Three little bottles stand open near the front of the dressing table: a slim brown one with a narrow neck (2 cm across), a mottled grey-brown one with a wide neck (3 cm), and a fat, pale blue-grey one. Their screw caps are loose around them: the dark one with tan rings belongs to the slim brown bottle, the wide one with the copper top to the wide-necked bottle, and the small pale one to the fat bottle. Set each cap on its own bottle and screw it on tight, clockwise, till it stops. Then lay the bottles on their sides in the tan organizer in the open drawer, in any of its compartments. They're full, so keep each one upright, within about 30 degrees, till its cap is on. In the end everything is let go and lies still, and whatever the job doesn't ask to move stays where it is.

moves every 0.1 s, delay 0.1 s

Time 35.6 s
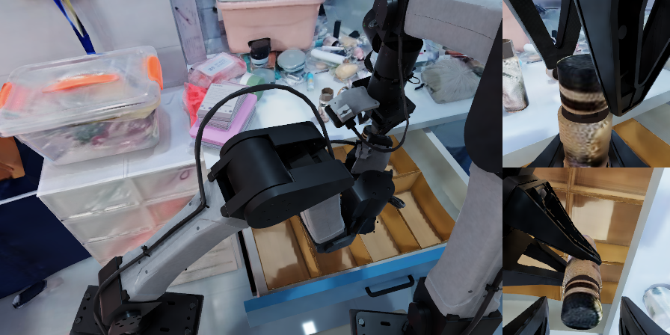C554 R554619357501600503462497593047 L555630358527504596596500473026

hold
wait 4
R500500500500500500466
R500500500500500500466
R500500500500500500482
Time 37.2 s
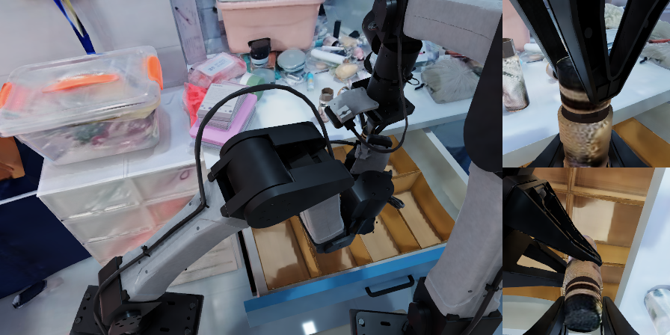C554 R554619356501600502463498593024 L554631358527504596596500473026

R502503505501516500490 L501487501502500494490
R503503506501531500490 L502486501502500494490
R503502506501544501490 L502486501502500494490
R503502506502553501490 L502486501502500494490
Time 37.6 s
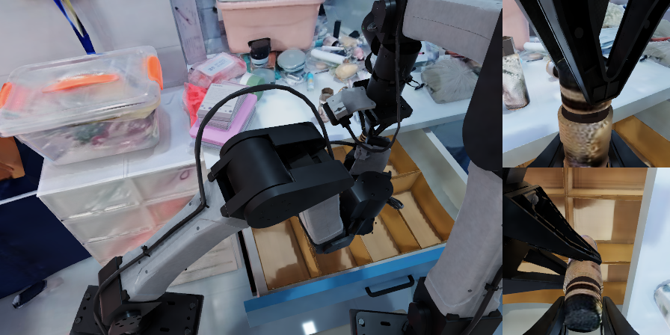C554 R554620356500600502479498598024 L554631357528504596596500472026

R503502506502558501490 L502486501502500494490
R503502506502560501490 L502486501502499494490
R503502506502561501490 L502486501502499494490
R503501506502561501490 L502486501502499494490
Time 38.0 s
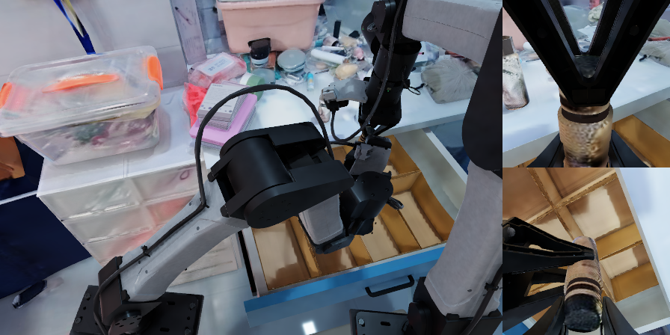C554 R554620356500600502531498595024 L554631357528504596596500472026

R503502506502562502490 L502486501502500494490
R503502506502562502490 L502486501503500494490
R503502506502562502490 L502487501502499495490
R503501506502562502490 L502488501502499495490
